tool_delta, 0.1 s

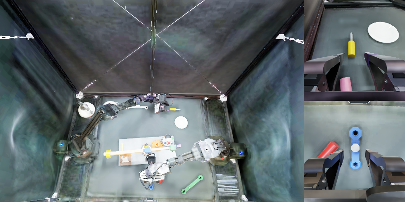R 21 1201 31, 1 98 -21, -100 1 0, 39. L 147 1215 546, 84 53 -11, -12 -2 -99, 39. Camera 1256, 2 90 45, 100 -2 0

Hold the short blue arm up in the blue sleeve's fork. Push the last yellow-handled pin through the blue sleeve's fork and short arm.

R495498512500501501499 L516490505504505503499
